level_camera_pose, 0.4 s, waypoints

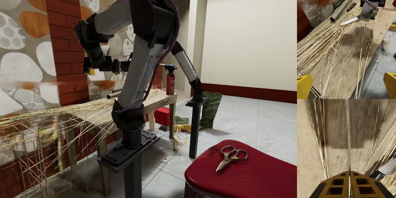R -83 228 1040, 0 100 0, -94 0 35, 1. L -199 66 717, 0 60 80, 100 -1 0, 94. Camera 288, 0 25 97, 100 0 0
R479557510500600500406500535001 L450516429500560580600499500094

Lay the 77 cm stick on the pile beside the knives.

R481548510500600500406500535000
